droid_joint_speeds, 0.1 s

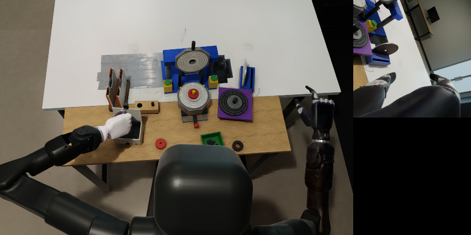R joints -13 -41 -12 -11 -31 6 3, 493 -380 256, 85 46 -26, 42 -30 86, 52, tips -19 75 184, -19 141 191, -27 87 128, -44 92 126, -64 97 121. L joints -53 76 -62 -29 76 -20 -10, 411 265 134, 70 26 -67, 12 -96 -25, 2, tips -2 111 161, -3 143 166, 13 111 115, 30 104 112, 46 110 111. Camera -16 42 1180, 40 1 -92, 5 -100 1

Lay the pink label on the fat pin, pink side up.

[0.00, 0.00, 0.00, 0.00, 0.00, 0.00, 0.00, 0.43, 0.000, 0.000, 0.000, 0.000, 0.000, 0.000, 0.000, 0.000, 0.000, 0.000, 0.000, 0.000, 0.000, 0.000, 0.000, 0.07, 0.00, -0.01, -0.08, 0.00, 0.08, -0.05, 1.00, 0.000, 0.000, 0.000, 0.000, 0.000, 0.000, 0.000, 0.000, 0.000, 0.000, 0.000, 0.000, 0.000, 0.000, 0.000]
